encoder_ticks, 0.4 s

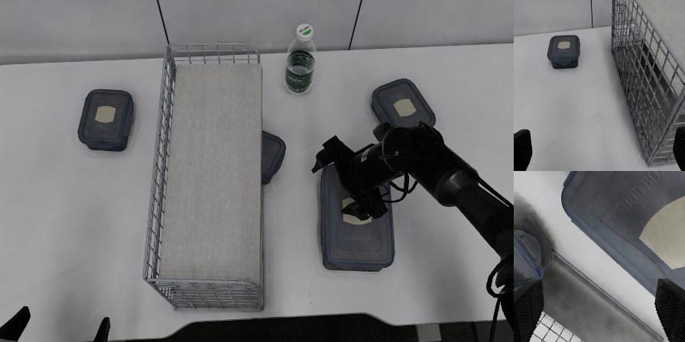R joints 22 105 -72 20 50 63, 346 -112 129, 13 34 -93, -77 -55 -31, 78. L joints -3 0 -29 -8 61 8, 112 277 260, 86 -14 -49, -16 -99 0, 99. Camera 20 30 937, 41 -1 -91, -3 -100 0
2299,3239,1227,2273,2621,2762,78,2017,2047,1713,1952,2747,2143,99

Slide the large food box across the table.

2344,3257,1267,2322,2609,3214,77,2017,2047,1713,1952,2747,2143,99
